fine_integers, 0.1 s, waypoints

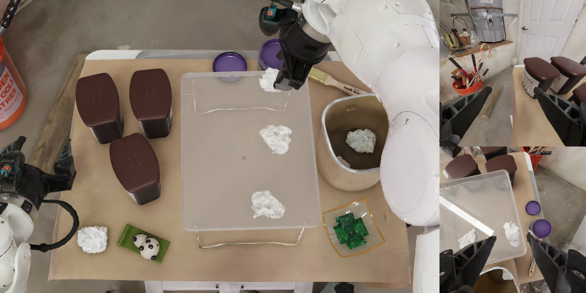R 580 -98 196, 5 27 -96, 97 -23 -1, 57. L 495 315 99, 88 -12 -46, -11 -99 5, 85. Camera 84 19 1054, 39 -1 -92, -3 -100 0
58043,-9769,19588,-23139,-18243,-3140,5663,49464,31535,9948,26029,-995,15772,8500

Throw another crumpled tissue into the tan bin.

58059,-9269,18088,-21739,-19759,-3027,5638,49464,31535,9948,26029,-995,15772,8500
